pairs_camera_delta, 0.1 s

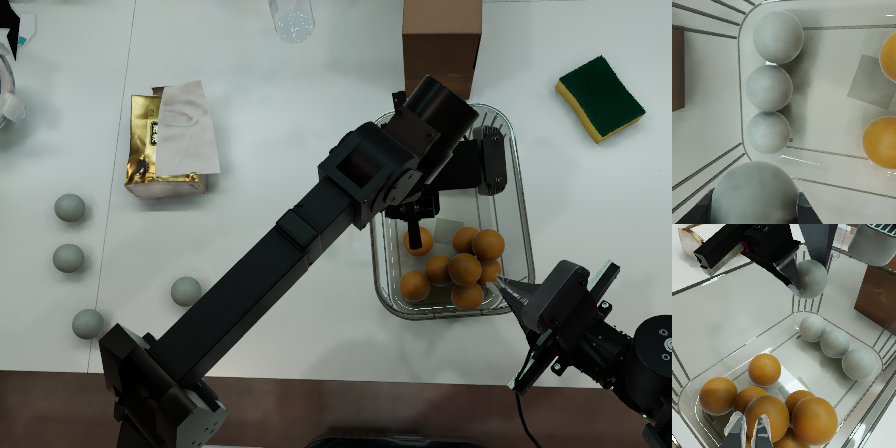R 186 70 703, -66 -49 57, 66 -74 12, 6. L 91 -64 757, 22 -9 97, 9 99 8, 33. Camera 845, -8 -26 -96

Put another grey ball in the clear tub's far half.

R: position x=+7 y=+11 z=+18 rotation rx=-3.9 ry=+2.2 rz=+0.8 grip=+1 | L: position x=+15 y=+4 z=+31 rotation rx=+2.9 ry=+1.7 rz=-1.9 grip=-11
